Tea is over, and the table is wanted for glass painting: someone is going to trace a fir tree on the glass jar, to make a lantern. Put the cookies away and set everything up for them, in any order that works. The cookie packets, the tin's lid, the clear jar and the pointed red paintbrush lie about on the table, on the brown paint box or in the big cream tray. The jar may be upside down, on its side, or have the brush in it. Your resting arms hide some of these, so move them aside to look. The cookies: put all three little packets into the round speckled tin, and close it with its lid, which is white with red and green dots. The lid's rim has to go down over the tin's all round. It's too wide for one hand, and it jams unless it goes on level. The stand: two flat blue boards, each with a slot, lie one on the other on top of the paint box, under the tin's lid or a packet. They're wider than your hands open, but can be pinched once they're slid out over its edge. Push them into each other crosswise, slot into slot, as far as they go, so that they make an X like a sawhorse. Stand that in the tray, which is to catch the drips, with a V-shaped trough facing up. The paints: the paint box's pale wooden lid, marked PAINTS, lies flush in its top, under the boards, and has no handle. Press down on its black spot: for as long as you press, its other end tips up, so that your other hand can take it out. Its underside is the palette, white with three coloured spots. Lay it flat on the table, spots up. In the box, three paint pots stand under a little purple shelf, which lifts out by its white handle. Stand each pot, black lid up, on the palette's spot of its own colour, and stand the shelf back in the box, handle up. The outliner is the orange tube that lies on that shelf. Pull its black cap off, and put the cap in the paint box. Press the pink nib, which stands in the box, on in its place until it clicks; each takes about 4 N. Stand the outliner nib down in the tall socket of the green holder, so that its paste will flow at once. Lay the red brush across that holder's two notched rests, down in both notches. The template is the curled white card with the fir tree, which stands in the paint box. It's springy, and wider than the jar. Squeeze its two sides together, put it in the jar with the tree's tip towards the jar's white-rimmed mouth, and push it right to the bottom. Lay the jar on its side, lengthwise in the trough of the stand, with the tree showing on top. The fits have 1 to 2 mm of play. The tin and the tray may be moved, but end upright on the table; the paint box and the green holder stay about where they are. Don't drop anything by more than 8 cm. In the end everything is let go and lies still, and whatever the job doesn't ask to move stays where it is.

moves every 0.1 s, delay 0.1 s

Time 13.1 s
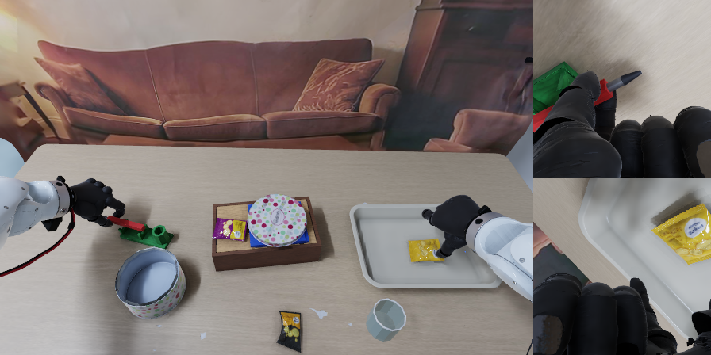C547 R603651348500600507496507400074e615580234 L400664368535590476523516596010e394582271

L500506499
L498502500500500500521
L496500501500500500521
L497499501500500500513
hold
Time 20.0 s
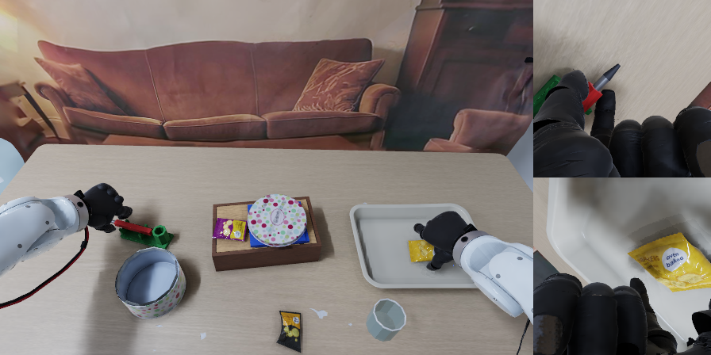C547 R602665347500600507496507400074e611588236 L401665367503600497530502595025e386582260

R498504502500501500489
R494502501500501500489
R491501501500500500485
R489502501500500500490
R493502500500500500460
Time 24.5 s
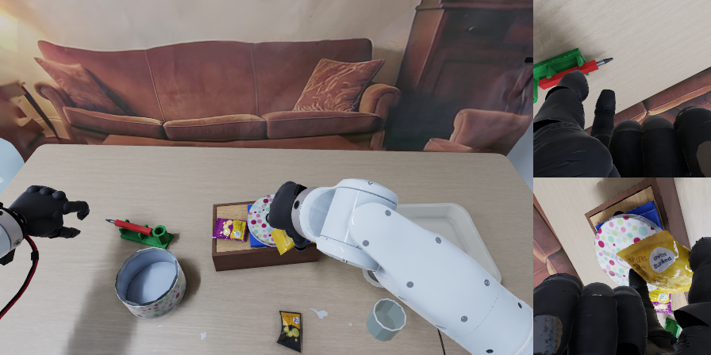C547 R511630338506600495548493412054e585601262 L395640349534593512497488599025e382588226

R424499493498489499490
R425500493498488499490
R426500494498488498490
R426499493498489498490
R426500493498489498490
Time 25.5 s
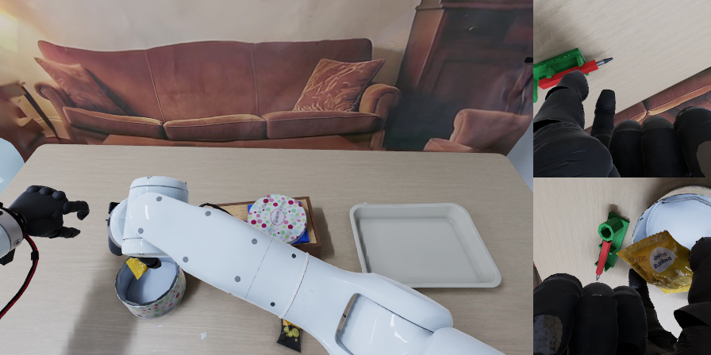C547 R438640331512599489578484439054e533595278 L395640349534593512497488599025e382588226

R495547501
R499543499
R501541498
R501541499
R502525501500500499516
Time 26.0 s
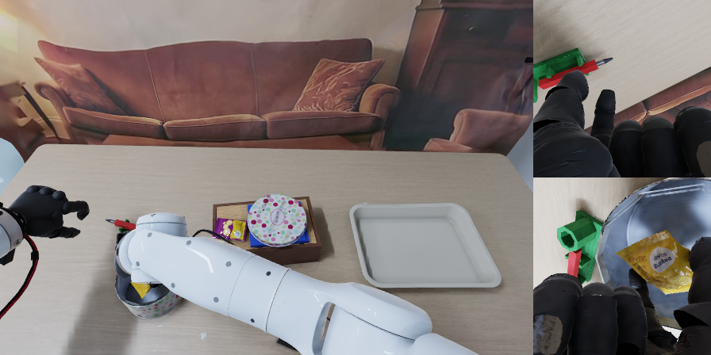C547 R437659331513599489578483440054e528596276 L395640349534593512497488599025e382588226

R503507503500500499516
R500498503501500500515
R499498502
R499498501e502497504
Re502497504
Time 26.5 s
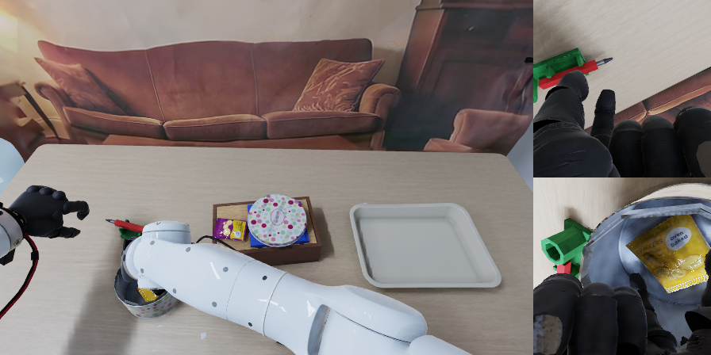C547 R438664332514598489578482440065e527595276 L395640349534593512497488599025e382588226

R500498502
hold
hold
R500480501
R500461501
R500448502499500504500
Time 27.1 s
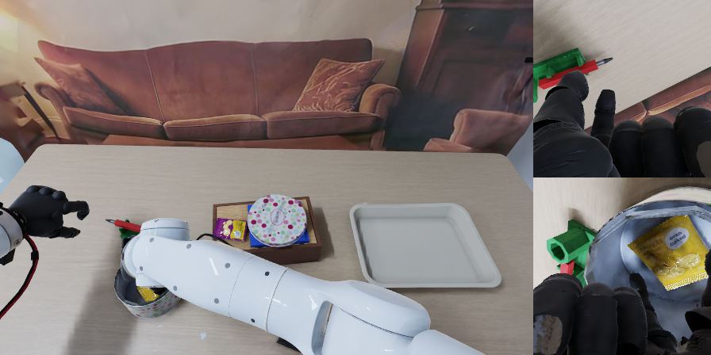C547 R439659332515598489578481440065e530595277 L395640349534593512497488599025e382589227

R503448501498501506500
R526463503489508517500 L526498502500501503538
R544475503481513528500 L552496503499502507538
R567488511479519530500 L572494504499504507519
R569488512482520530500 L571493505500504507500
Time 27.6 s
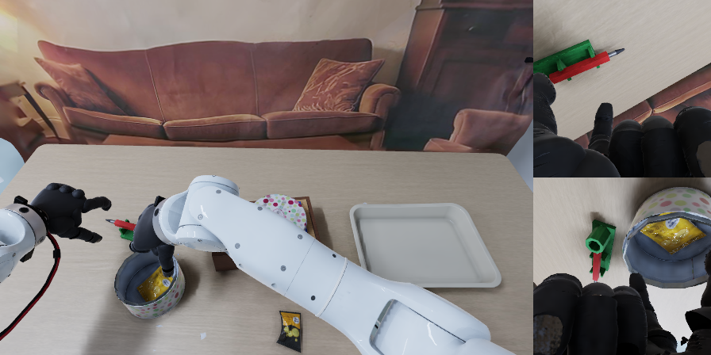C547 R451641333485594470573490433065e548601276 L406640350528596511498489599061e384591229

R571489514486521526500 L570493505500504507500
R573492514489521522500 L570494505499504507500
R572492513492520519500 L571493505499504507500
R573494512493520516500 L571492505500504507500
R573493510495519513500 L571493505500504507500
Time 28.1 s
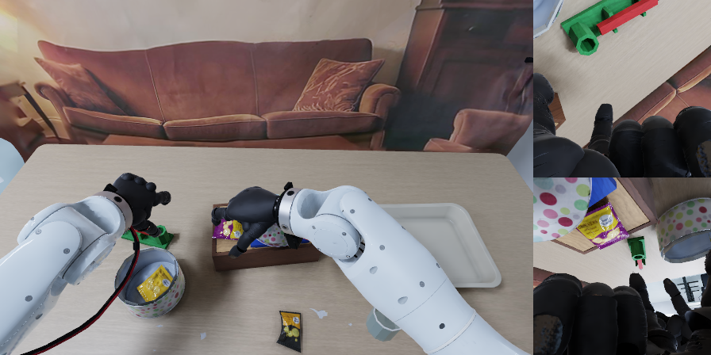C547 R489635339434568467544500410065e578608255 L442637352512599508505491599062e397601243

R574494509496519511500 L570493504499504507500
R574494505498519509500 L569494504499504507500
R574495502499519507500 L568494505499504507500
R573495499499518506500 L542497503499503504500
R574495499499519505500 L516499501
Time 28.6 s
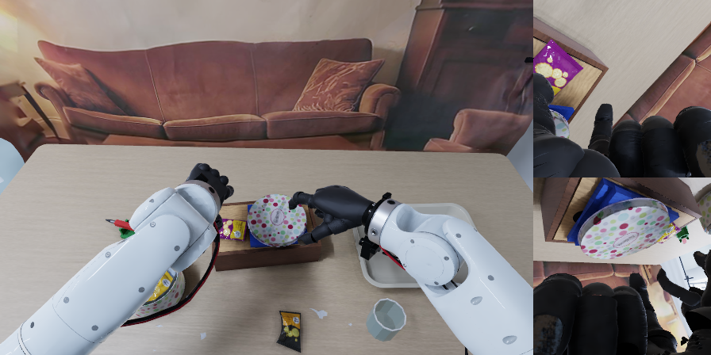C547 R522632342418556487516502401065e593605237 L471634354502600507511493599062e414607256

R575496496500519502500 L498502500
R574495492500518501500e523478462
R573495489500517499500e521476462
R573496487501517497500
R572495484501517497500
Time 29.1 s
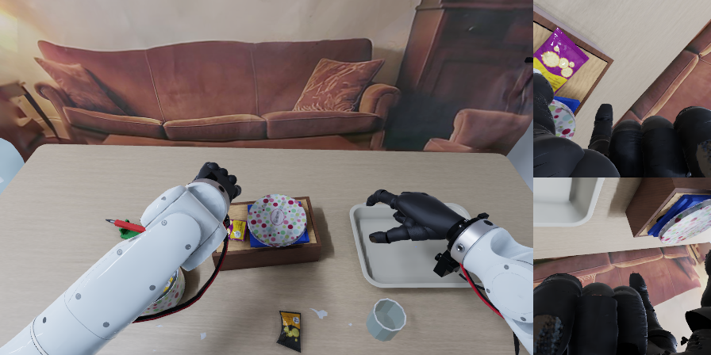C547 R558629339416553514485502401065e603596218 L472634354501600507511493599062e416607258

R572495482501517496500
R572494480502516494500
R571495477502516493500
R570495475501516492500
R570494475501516491500
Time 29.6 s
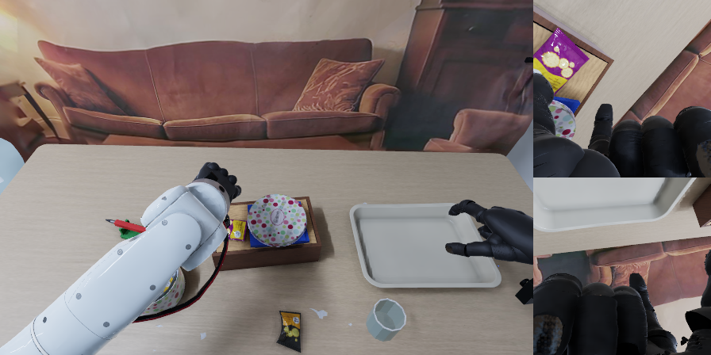C547 R593626330429559538458507409065e602589201 L472634354501600507512493599062e416607258

R543496485501510494500
R516499494501504498500
R502500499
hold
hold
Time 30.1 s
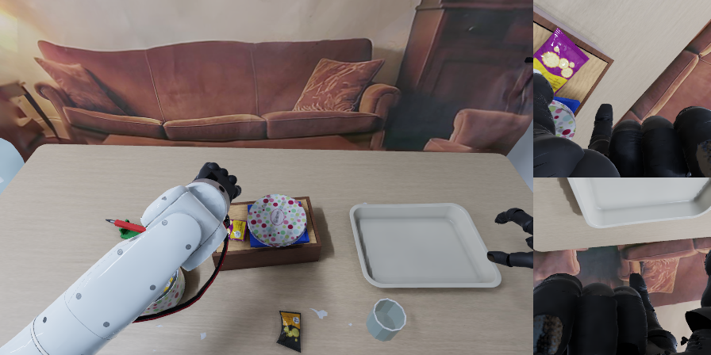C547 R608625325438563546449512415066e600588195 L472634354501600507512493599062e415607258

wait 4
L501515500500503500500
L502530499500507500500
L500530496499506501500
L499528496
L500528499
L499525498
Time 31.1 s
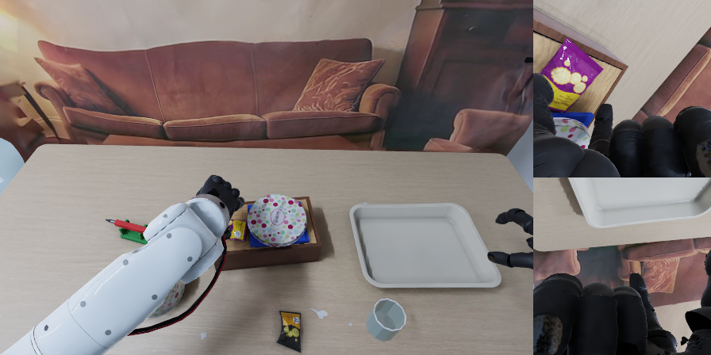C547 R608625325438563546449512415066e600588195 L473645354501600507518493598062e414608255

L500515498
L504506499500500500490
L506504498500500500490
L507503498500500499484
L505503499500500499490
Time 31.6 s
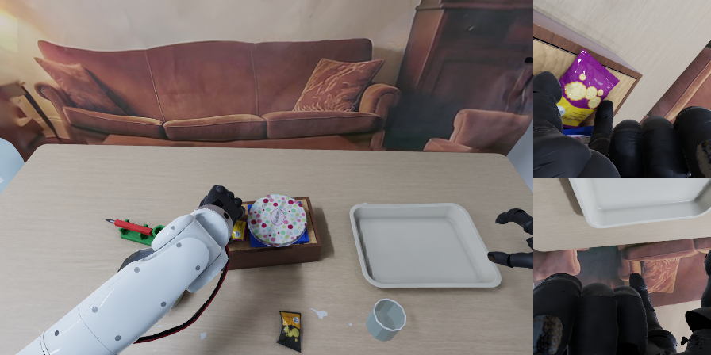C547 R608625325438563546449512415066e600588195 L474650354501600507518493598051e415609254

L503503499500500500460
L502502499500500500460
L501502499500500500460
L501502498500500500460
L501502498
L501489498
L501477498
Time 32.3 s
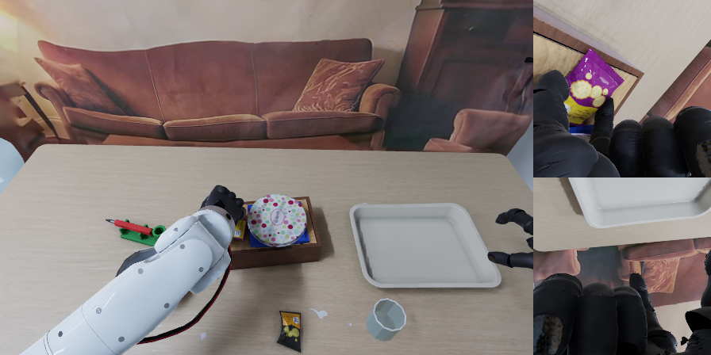C547 R608625325438563546449512415066e600588195 L474650353501600507518493598046e416609255

L502467501
L500464503
L500478502
L500490502
hold
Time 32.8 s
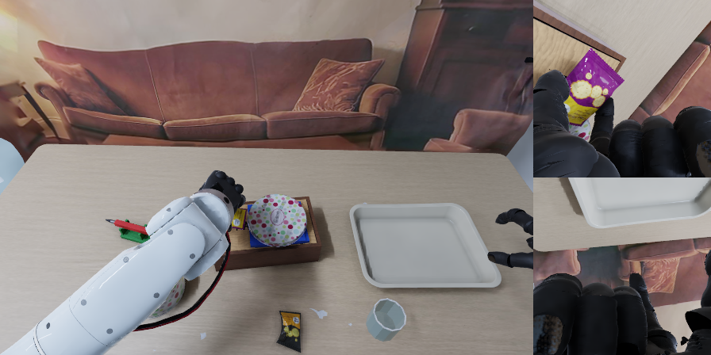C547 R608625325438563546449512415066e600588195 L475639353501600507518493598046e414608256

hold
L476502486496499500490
L453504472493498500490
L438506467492497501490
L441505465491498501490
L440505465491498502490
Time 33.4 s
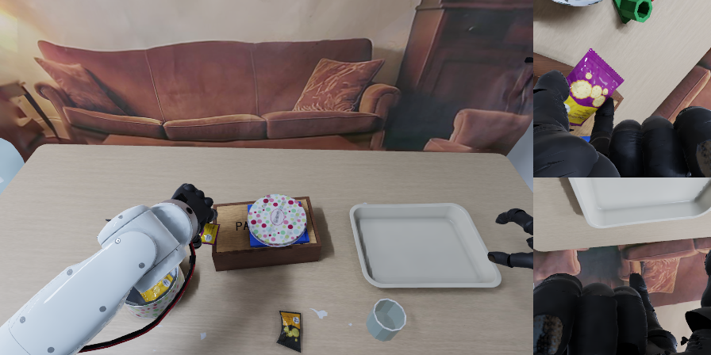C547 R608625325438563546449512415066e600588195 L457641343500600497517503599046e402604247

L440505466492497502490
L446511470493497502490
L453516473494498501490
L474526484496499501490
L489533494
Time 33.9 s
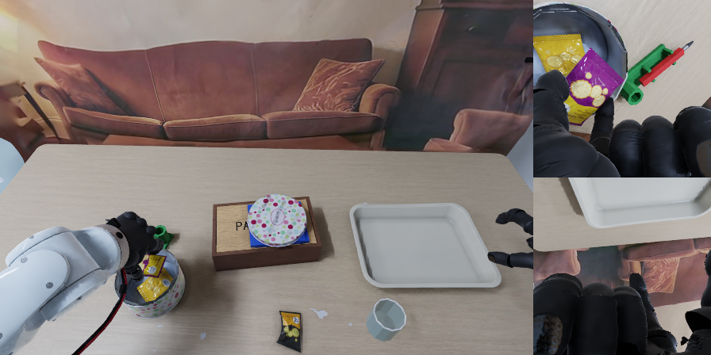C547 R608625325438563546449512415066e600588195 L432647328498599484513516598046e386594233

L500538497
L500540496
L500524498499500499516
L498509498499500499516
L498500500500500500515
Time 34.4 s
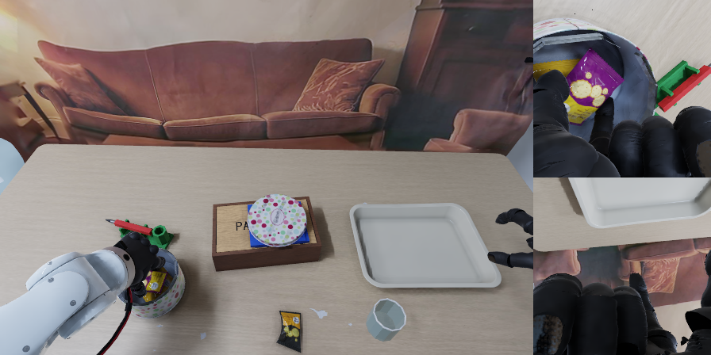C547 R608625325438563546449512415066e600588195 L430661327498598483513517598049e388596231

hold
hold
hold
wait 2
L500481500
L500462500
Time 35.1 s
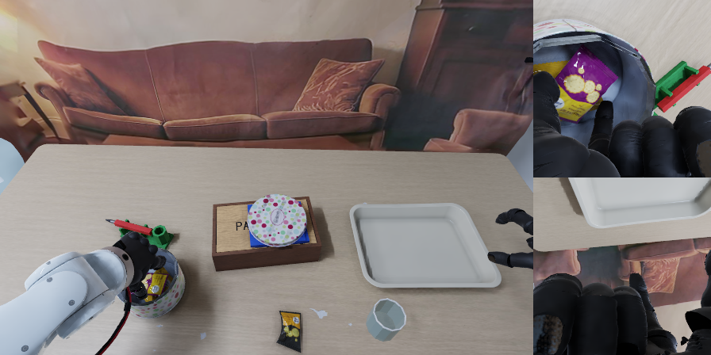C547 R608625325438563546449512415066e600588195 L430660327498598482512518598055e387595231

L508448502502505499506
L515446500503510498506
L537460494505523497500
L556474489506533496500
L568490482504536495500
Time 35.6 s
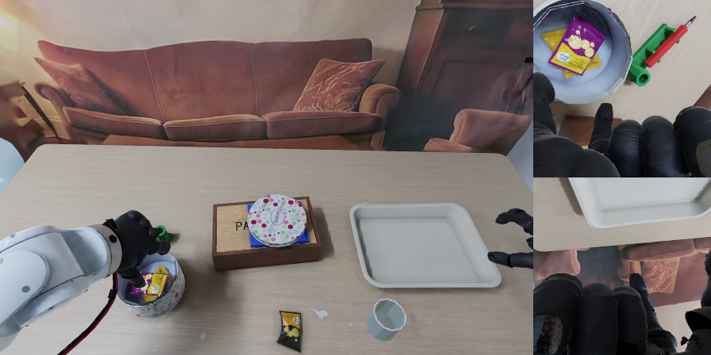C547 R608625325438563546449512415066e600588195 L440640325497599486535514593060e383590233

L569496483504535495500
L570499482504535494500
L569499483504535494500
L568501483503535495500
L569500483503535495500
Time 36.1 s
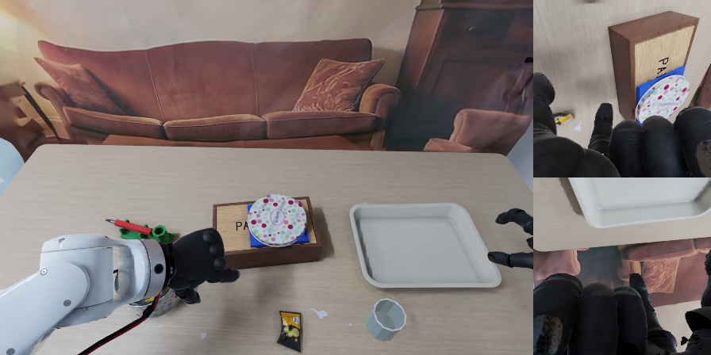C547 R608625325438563546449512415066e600588195 L474638315500600495584503554060e387593240

L568506484504534495500
L566512485504533495500
L556532486502527497500e525502541
L546548489502521498500e525500536
L522536493501511500500
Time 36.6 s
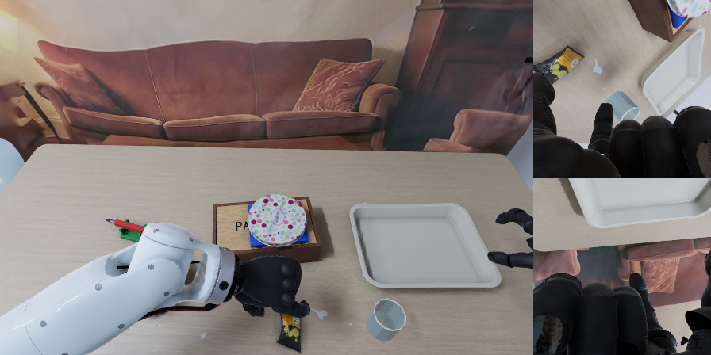C547 R608625325438563546449512415066e600588195 L506646308507600500600493501060e399599257

L507514496499503500500
hold
hold
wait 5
L500509500
L500519500
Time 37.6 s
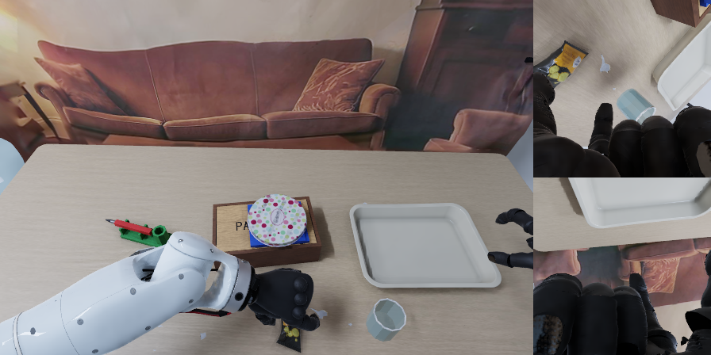C547 R608625325438563546449512415066e600588195 L510653307508600500600492495061e403599261

L499526499
L499527498
L499527497499499501500
L499526498
L500519498
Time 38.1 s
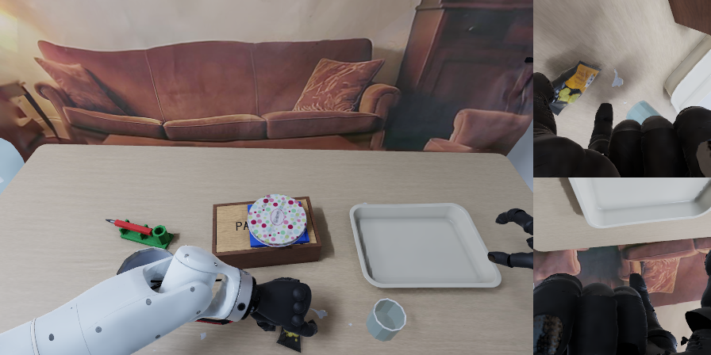C547 R608625325438563546449512415066e600588195 L510664307508600500600492496061e405601261

L499513498
L500507496500500500490
L499505494500500500490
L499504493500500500485
L499503493500500500490
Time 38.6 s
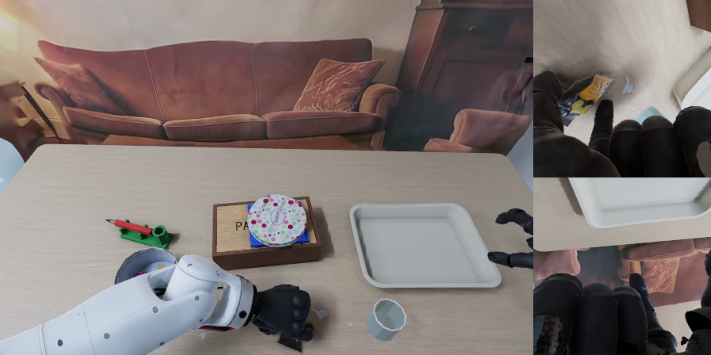C547 R608625325438563546449512415066e600588195 L510669306508600500600492496050e406602260

L500502495500500501460
L500501498500500501460
L499501499500500500470
L499501499500500500470
L499501499499500500470
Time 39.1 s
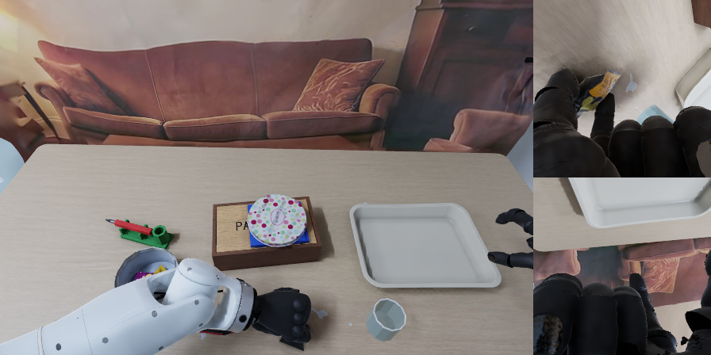C547 R608625325438563546449512415066e600588195 L510669305508600500600492496035e406602259

L499489499
L499476499
L500467502
L500466502
L500479502
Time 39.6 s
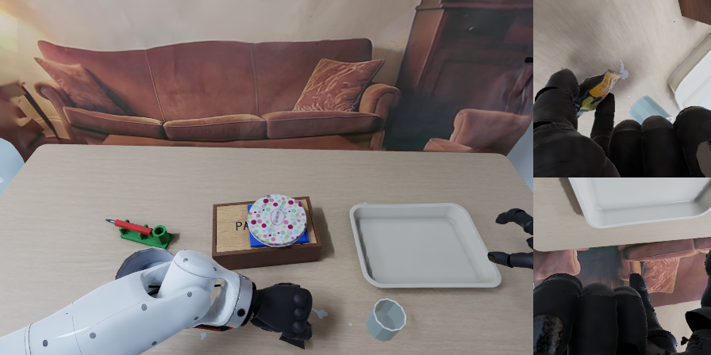C547 R608625325438563546449512415066e600588195 L510660304507600498600493496035e404600259

L500492502
hold
hold
R473505512498493498493 L482479507501500503490
R447510524497486497493 L466458512501501505490
R430510531497482497500 L451459522503501505490
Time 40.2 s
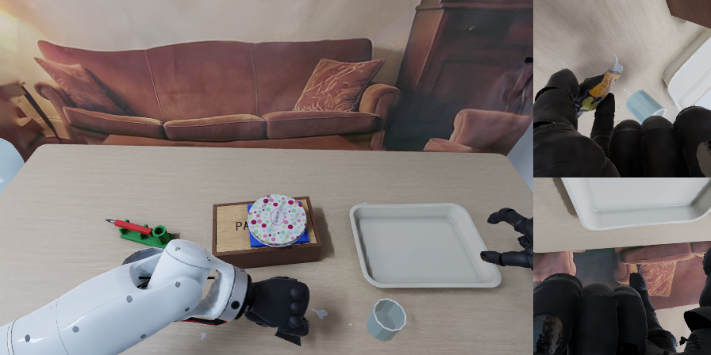C547 R602626327436565542453511412062e601588198 L506653305505600498600495496035e400597259

R430510531497482497500 L443474524503501505490
R431511531496482496500 L436490524501500506490e466460501
R433511532496482496500 L436495524501501506490e470460501
R433510532497483496500 L433500523501501507490
R433510532497483496500 L433501523501501507490
